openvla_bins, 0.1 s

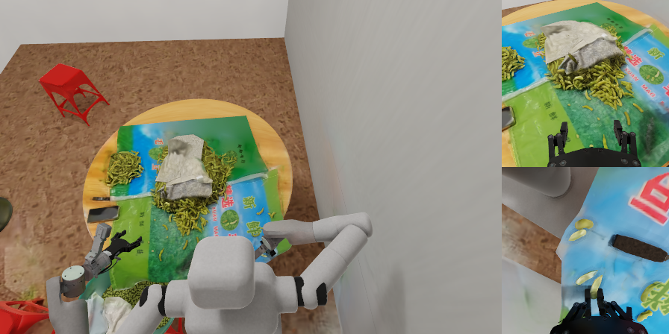R 74 399 1253, -7 48 87, -61 -71 34, 10. L -489 285 1065, 30 -33 89, 93 30 -21, 70. Camera 1302, 0 -52 -85

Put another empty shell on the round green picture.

128 129 129 128 128 128 21 128 128 128 128 128 128 255
